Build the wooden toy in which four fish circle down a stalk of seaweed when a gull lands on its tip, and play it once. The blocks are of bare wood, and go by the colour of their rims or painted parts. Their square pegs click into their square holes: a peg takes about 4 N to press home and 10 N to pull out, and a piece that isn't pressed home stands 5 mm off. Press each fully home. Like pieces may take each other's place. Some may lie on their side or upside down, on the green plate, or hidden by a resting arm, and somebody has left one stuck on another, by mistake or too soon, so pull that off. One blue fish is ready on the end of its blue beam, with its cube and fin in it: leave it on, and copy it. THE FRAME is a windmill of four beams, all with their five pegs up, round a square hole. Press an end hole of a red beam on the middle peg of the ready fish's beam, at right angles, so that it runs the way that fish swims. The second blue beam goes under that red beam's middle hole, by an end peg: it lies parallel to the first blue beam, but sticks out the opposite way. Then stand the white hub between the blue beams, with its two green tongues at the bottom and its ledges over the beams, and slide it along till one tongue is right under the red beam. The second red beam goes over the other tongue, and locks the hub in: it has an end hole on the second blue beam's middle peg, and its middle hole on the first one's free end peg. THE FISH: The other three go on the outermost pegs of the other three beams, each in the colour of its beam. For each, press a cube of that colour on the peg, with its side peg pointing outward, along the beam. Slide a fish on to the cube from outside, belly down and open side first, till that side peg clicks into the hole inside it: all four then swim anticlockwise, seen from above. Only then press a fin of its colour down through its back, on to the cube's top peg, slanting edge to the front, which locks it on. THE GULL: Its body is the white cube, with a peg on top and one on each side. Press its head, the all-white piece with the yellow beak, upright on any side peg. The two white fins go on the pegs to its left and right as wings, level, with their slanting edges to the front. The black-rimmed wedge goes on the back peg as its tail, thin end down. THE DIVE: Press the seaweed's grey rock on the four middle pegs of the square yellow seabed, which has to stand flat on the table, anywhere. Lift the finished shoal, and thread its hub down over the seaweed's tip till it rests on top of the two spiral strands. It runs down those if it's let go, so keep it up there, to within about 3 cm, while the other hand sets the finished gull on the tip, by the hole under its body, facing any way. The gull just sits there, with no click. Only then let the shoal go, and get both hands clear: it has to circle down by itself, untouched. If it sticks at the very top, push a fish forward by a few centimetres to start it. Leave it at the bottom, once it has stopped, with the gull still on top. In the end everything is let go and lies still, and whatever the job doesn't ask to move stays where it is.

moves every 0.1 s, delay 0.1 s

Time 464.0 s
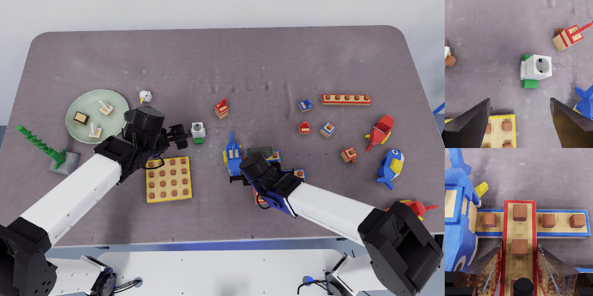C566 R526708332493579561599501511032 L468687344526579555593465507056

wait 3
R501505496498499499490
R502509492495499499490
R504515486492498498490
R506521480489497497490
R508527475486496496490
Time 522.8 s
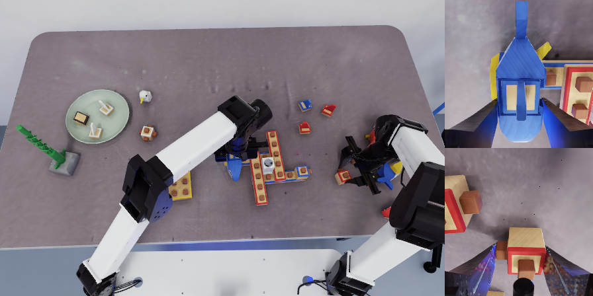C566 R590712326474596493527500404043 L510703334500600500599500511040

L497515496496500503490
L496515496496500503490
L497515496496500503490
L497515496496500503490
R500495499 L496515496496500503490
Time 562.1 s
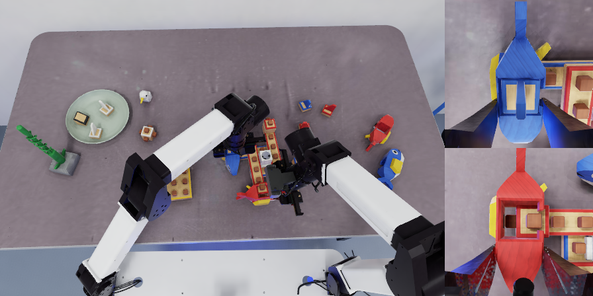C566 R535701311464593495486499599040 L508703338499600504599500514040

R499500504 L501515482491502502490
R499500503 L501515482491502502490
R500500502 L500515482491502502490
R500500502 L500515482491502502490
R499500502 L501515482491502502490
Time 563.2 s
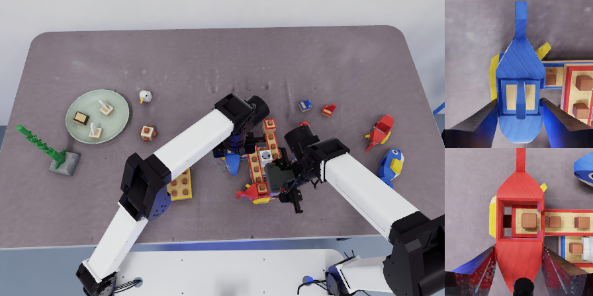C566 R535701312464593495485500599040 L508703338499600504599500514040

R499499507 L501515482491502502490
R499498512505501501490 L501515482491502502490
R498497518507502501490 L501515482491503502490
R498495523509502501490 L501515482491503502490
R498495528511502501490 L501515482491503502490
R498495525510502500490 L501515482491503502490
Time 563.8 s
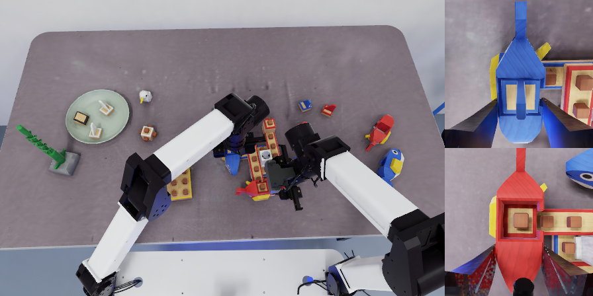C566 R535701314463593496485498599040 L508703338499600505599500515040

R498494530512503501490 L501515482491503502490
R498493532513503501490 L501515482491503502490
R497493533514503501490 L501515482491503502490
R497492533514503501490 L501515482491503502490
R497492533514504501490 L501515482491503502490
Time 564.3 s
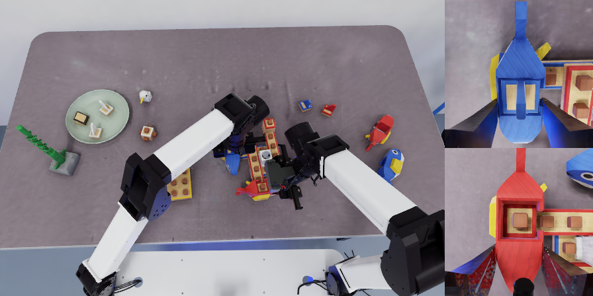C566 R535701314463593495484499599040 L508703338499600505599500515040

R497493532514504501490 L501515482491504502490
R497493532514504501490 L501515482491504502490
R497492532514504501490 L501515482491504502490
R497492532514504501490 L501515482491504502490
R497493532514504501490 L501515482491504502490
R497493532514504501490 L501515482491504502490
R499497513505501501490 L501515482491504502490
R500501493497499500490 L501515481491504502490
R501501495498499500517 L501515482491504502490
R500500498499500500517 L501515482491504502490
R500500498499500500515 L501515482491503502490
R501501497 L501515482491503502490
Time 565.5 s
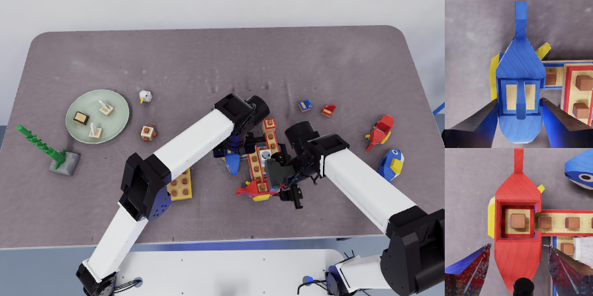C566 R535700315463593495484499599055 L508703338499600505599500515040

R502502496 L501515482491503502490
R502502496 L501515482491503502490
R502502496 L501515482491503502490
R502502495 L501515482491503502490
R501502496 L501515482491503502490
R501502497 L501515482491503502490
R501501498 L501515482491503502490
R501501499 L501515482491503502490
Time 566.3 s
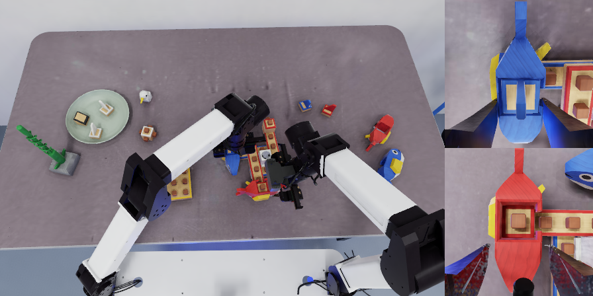C566 R535701314463593495484499599056 L508703338499600505599500515040

L501515482491503502490
L501515482491503502490
L501515482491503502490
R503496500 L501515482491503502490
R505491499500501500500 L501515482491503502490
R510480501498505500500 L501515482491503502490
R513473504497508500500 L501515482491503502490
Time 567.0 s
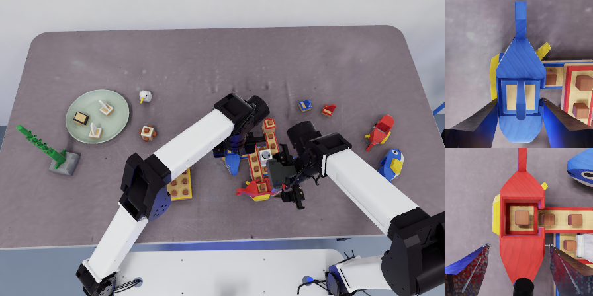C566 R536699314463593494486501599056 L508703338499600504599500515040

R516477512491521499475 L501515482491503502490
R517485517486532500475 L501515482491503502490
R517495524481543500485 L501515482491503502490
R516500526478549500500 L501515482491503502490
R516503528477551500500 L501515482491503502490
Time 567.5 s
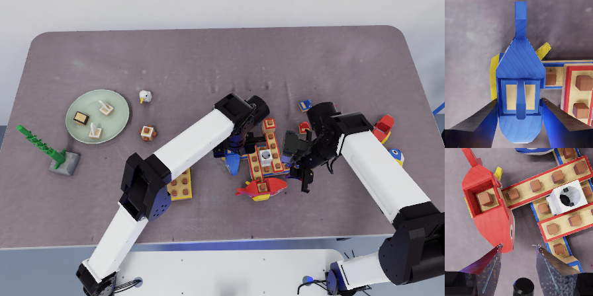C566 R545691323462593495529517594032 L508703338499600504599500515040

R516503528477552500500 L501515482491503502490
R516503529477551500500 L501515482491503502490
R516502529476551500500 L501515482491503502490
R517503529476552500500 L501515482491503502490
R517503528476552500500 L501515482491503502490
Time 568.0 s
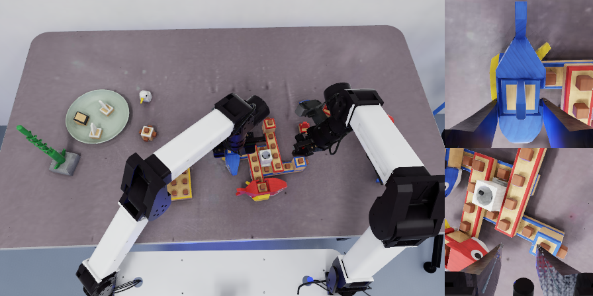C566 R553693337459591493585541534032 L508703338499600504599500515040

R517503528475551500500 L501515482491503502490
R517504529475551500500 L501515482491503502490
R517504528474551500500 L501515482491503502490
R517504528474551500500 L501515482491503502490
R518504527473550500500 L501515482491503502490
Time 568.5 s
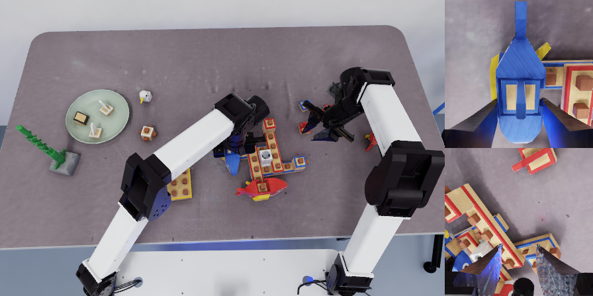C566 R562694351454589494578537449032 L508703338499600504599500515040

R518505527473550500500 L501515482491503502490
R517505526474547500500 L501515482491503502490
R517505525475545500500 L501515482491503502490
R513505518482532500500 L501515482491503502490
R509505512487521500500 L500515482491503502490
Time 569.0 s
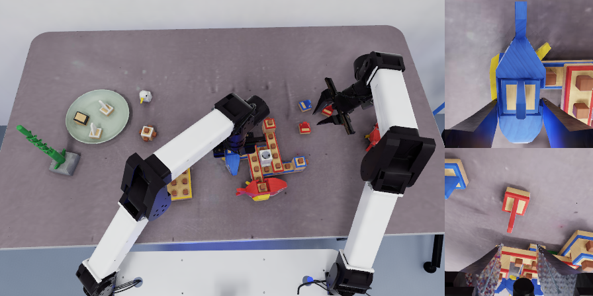C566 R570695364450587496523509403032 L508703338499600504599500515040

R505504505493511500500 L501515482491503502490
R501504501496505500500 L501515482491503502490
R501504499 L501515482491503502490
R501503500 L501515482491503502490
R501503500 L501515482491503502490
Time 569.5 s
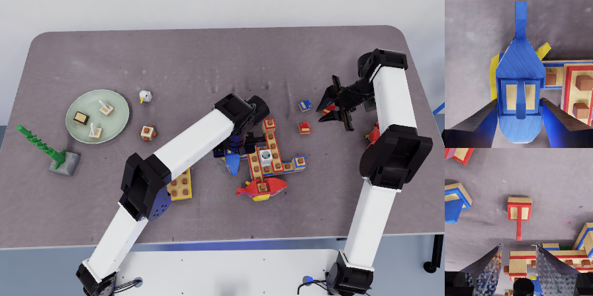C566 R571696367449586497509501400032 L508703338499600504599500515040

R501503500 L501515482491503502490
R501503500 L501515482491503502490
R501502499 L501515482491503502490
L501515482491503502490
L501515482491503502490
L501515482491503502490
L501515482491503502490
R498505501 L501515482491503502490
R495510503501500500500 L501515482491503502490
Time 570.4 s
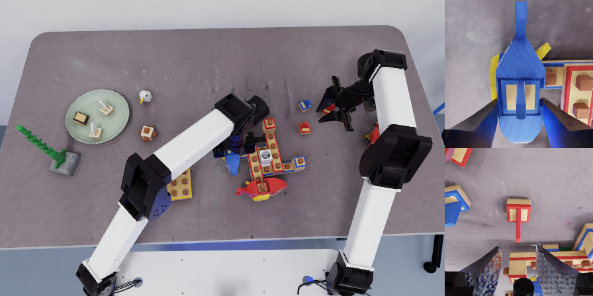C566 R571697367450586496508500400032 L508703338499600504599500515040

R490518503 L501515482491503502490
R485522502 L501515482491503502490
R485519502 L501515482491503502490
R487515502 L501515482491503502490
R492509502 L501515482491503502490
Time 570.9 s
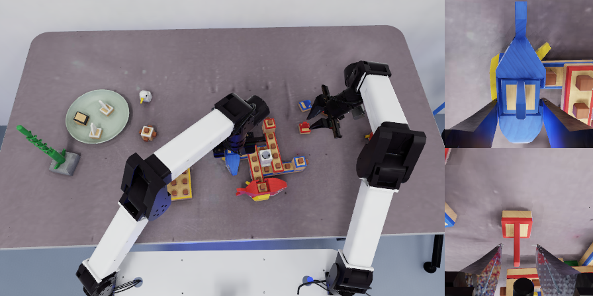C566 R567707366450586495508499400032 L508703338499600504599500515040

R495504502501500500500 L501515482491503502490
R497499502501500500469 L501515482491503502490
R498498501501500500469 L500515482491503502490
R498499501501500500483 L501515482491503502490
R499498501 L501515482491503502490
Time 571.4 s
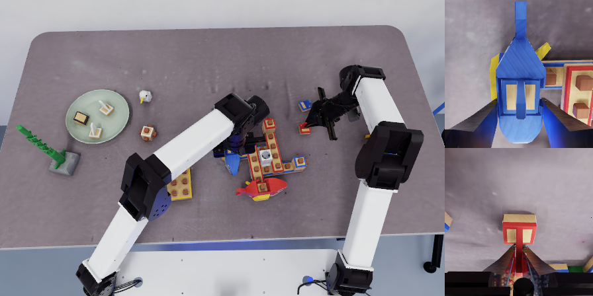C566 R565709366450586495508499400006 L508703338499600504599500515040

R499498501 L501515482491503502490
R499498501 L501515482491503502490
R499498501 L501515482491503502490
L501515482491503502490
L501515482491503502490
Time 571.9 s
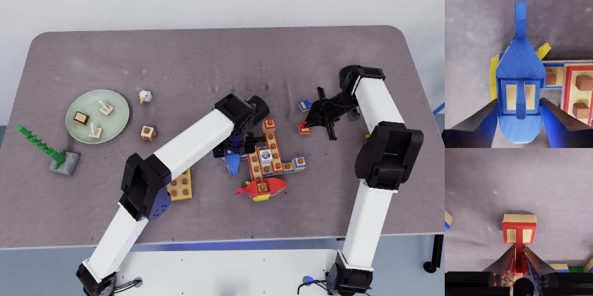C566 R565709366450586496508500400006 L508703338499600504599500515040

L501515482491503502490
L501515482491503502490
L501515482491503502490
R500494499 L501515482491503502490
R500488498 L501515482491503502490
R493475490 L501515482491503502490
R488466483 L501515482491503502490
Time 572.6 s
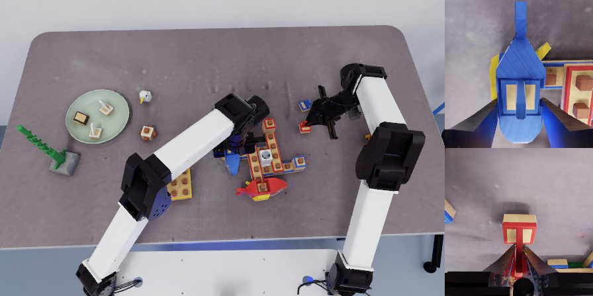C566 R565706365450587497508501400006 L508703338499600504599500515040

R475462466499499499496 L501515482491503502490
R466464453499498499496 L501515482491503502490
R459468445 L501515482491503502490
R458472443500499499496 L501515482491503502490
R457477441499499500496 L501515482491503502490
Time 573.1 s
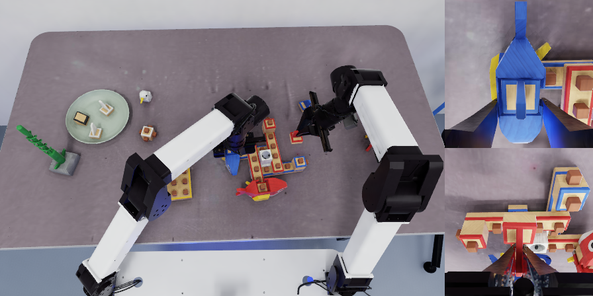C566 R550689346451587495511501401006 L508703338499600504599500515040

R457480441500499500496 L501515482491503502490
R458487443500499500496 L501515482491503502490
R459493446501499501496 L501515482491503502490
R470506462500499501496 L501515482491503502490
R481514476 L501515482491503502490
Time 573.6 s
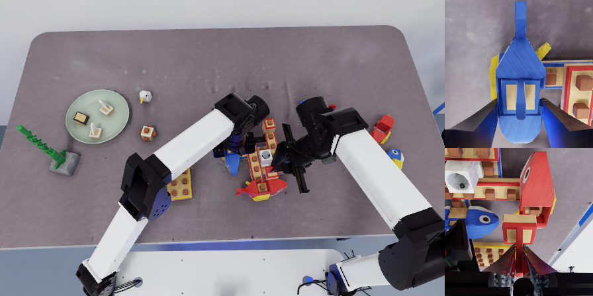C566 R530682317451587492517500401006 L508703338499600504599500515040

R492516491 L501515482491503502490
R497512497501500500496 L501515482491503502490
R500506501 L501515482491503502490
R500503501 L501515482491503502490
L501515482491503502490
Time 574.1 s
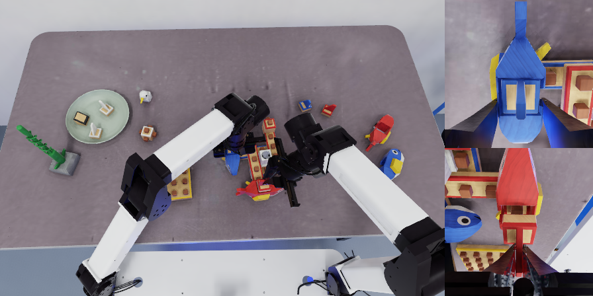C566 R527687312451587492516500401006 L508703338499600504599500515040

L501515482491503502490
L501515482491503502490
L501515482491503502490
L501515482491503502490
L501515482491503502490
R501500501 L501515482491503502490
R502501501 L501515482491503502490
R502502501 L501515482491503502490
R502504500 L501515482491503502490
R501505501 L500515482491503502490
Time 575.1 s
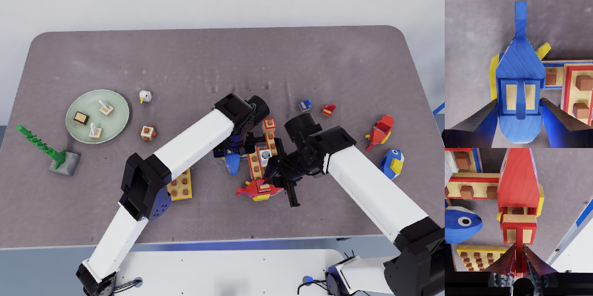C566 R527688312451587492516500401006 L508703338499600504599500515040

R501506501 L501515482491503502490
R500506501 L501515482491503502490
R500507501 L501515482491503502490
R500506501 L501515482491503502490
R500506501 L501515482491503502490
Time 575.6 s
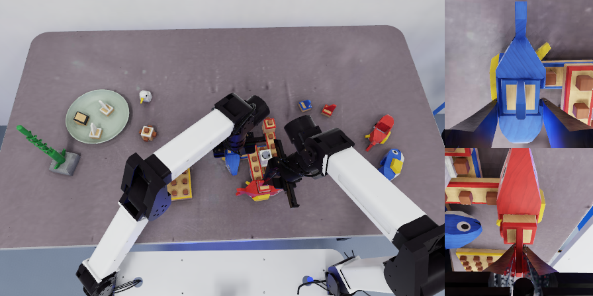C566 R527690313451587492516501401006 L508703338499600504599500515040

R501507500 L501515482491503502490
R502508500 L501515482491503502490
R504509500499500498496 L501515482491503502490
R506510500499500496496 L501515482491503502490
R509512499499500494496 L501515482491503502490
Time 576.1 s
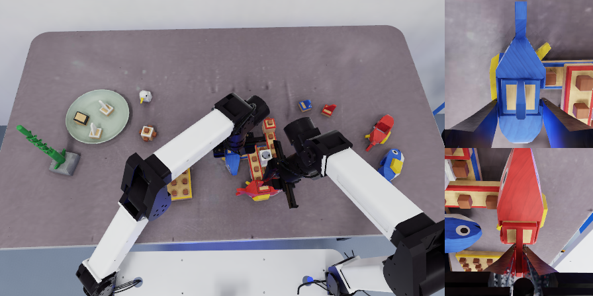C566 R527692313450586492516501401006 L508703338499600504599500515040

R511514499499501492496 L501515482491503502490
R512513499499501492496 L501515482491503502490
R512513499499501492496 L501515482491503502490
R512513499499501492496 L501515482491503502490
R512512500499501492496 L500515482491503502490
R512513499499501492496 L501515482491503502490
R512513499499501492496 L501515482491503502490
R512512500499501492496 L500515482491503502490
R512512500499501492496 L501515482491503502490
R512513499499501492496 L501515482491503502490
R512513499499501492496 L500515482491503502490
R505505500500500497496 L500515482491503502490
R498497500500499502496 L501515482491503502490
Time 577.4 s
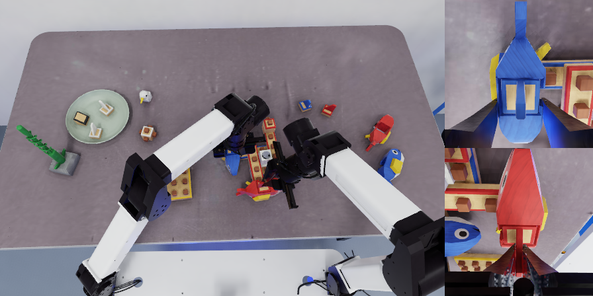C566 R527693313451587492517501401006 L508703338499600504599500515040

R499498500500500501518 L501515482491503502490
R500499500500500501518 L501515482491503502490
R500499500500500500513 L501515482491503502490
L500515482491503502490
L500515482491503502490
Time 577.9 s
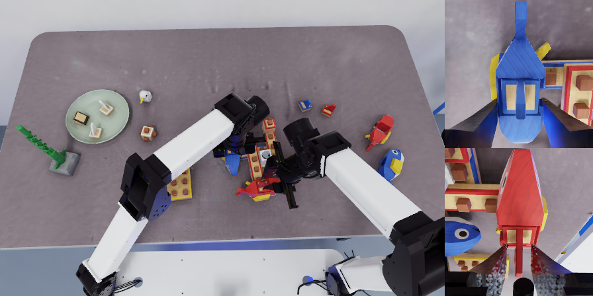C566 R527693313451587492517501401022 L508703338499600504599500514040

L501515482491503502490
L501515482491503502490
L500515482491503502490
L500515482491503502490
L501515482491503502490
L501515482491503502490
L501515482491503502490
L500506493496501501490
L500498503502500500490
L500499502501500500524
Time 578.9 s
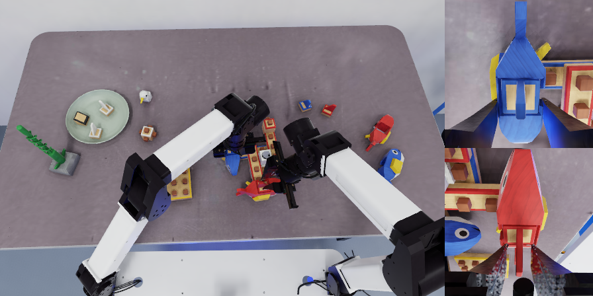C566 R527693313451587492517501401022 L508703338499600505599500515040

L501500500500500500524
L501500499500501500521
L501500499500501500505
hold
hold
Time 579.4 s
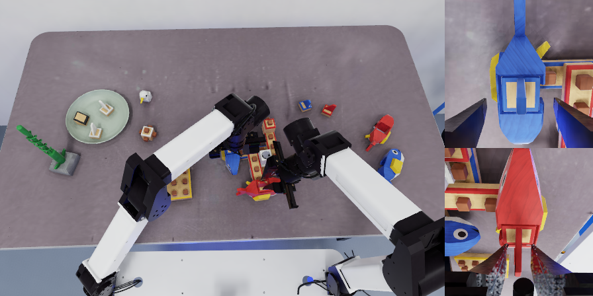C566 R527693313451587492517501401022 L508703338499600505599500514063

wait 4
R503496499 L500496499
R506492498499500500500 L500491498
R517484500501497499500 L501477498500499499500
R525479501503495498500 L502466498500499497500
R543485505510490495540 L505452500504497490500
R557494508516486492540 L508445501506496485500
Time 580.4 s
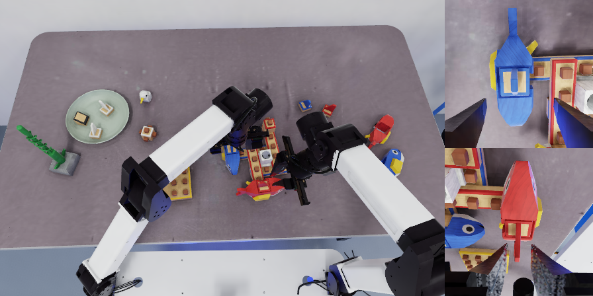C566 R535686314452587494519504402029 L510693338503600507599496514063

R570504510519482488536 L512433507510494477495
R574510511520479485517 L514428509513494473495
R576513510518478483507 L514428510514495471500
R577513511516477481500 L515428510514496471500
R577512512513477480500 L514432509512497473500
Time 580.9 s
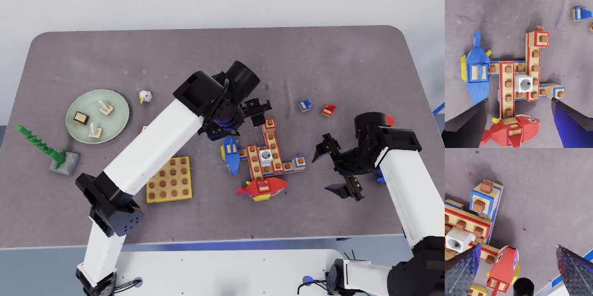C566 R568688319469595509544523413071 L514661340537589527589458517059

R577513513510476479500 L512436508512498475500
R577512513507476479500 L509453506509499481500
R578511513504476480500 L506467504506500487500
R575511513501477481500 L504485503502500493500
R571511512498479482500 L502494501500500497500
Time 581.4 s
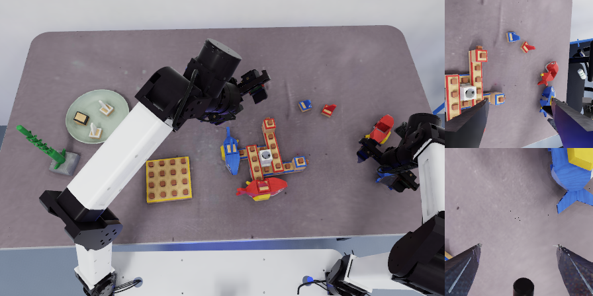C566 R604694324494599513575513435071 L518639343559571539573433511059

R551508509498485487500 L501496501
R535505507498490492500 L501497501
R516503505499494496500
R506502504500497498500
R502502502
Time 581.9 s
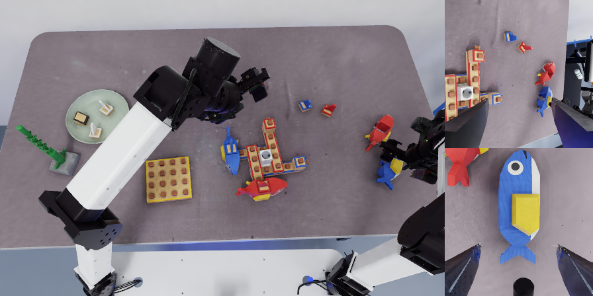C566 R622696326506599510586500449071 L518638343560570540572432511059

R502502502
R501502503
R501501503
R501501502
hold
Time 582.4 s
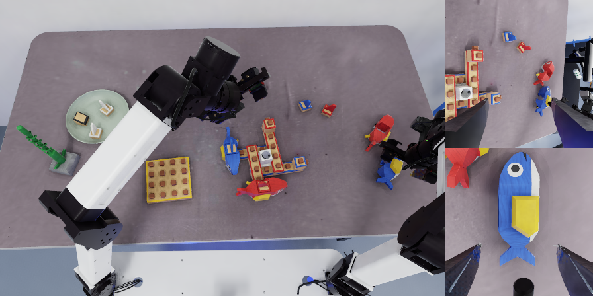C566 R622696327507599510586500449071 L518638343560569539572431511059

hold
hold
hold
R501505502
R502510503501500500500
R503520504
